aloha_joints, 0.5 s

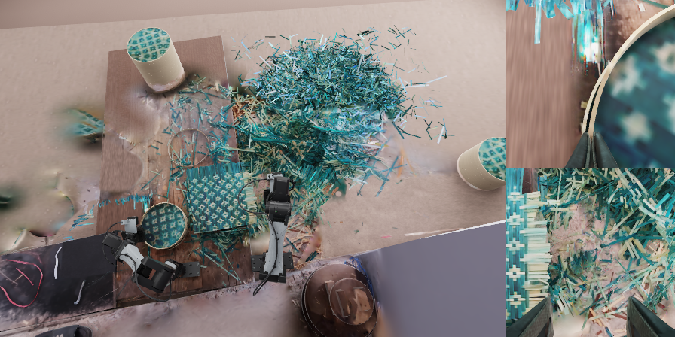R joints -12 76 98 -83 -7 -12, 274 -267 315, 50 2 -87, 4 -100 0, 50. L joints 58 75 37 -27 32 50, 220 418 80, 65 3 -76, 3 -100 -2, 3. Camera -26 -201 1453, 34 1 -94, -8 -100 -5
[1.018, 1.308, 0.649, -0.468, 0.561, 0.868, 0.03, -0.204, 1.324, 1.704, -1.448, -0.120, -0.213, 0.50]

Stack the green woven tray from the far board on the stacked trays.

[1.027, 1.364, 0.616, -0.384, 0.561, 0.877, 0.00, -0.204, 1.324, 1.704, -1.448, -0.120, -0.213, 0.50]
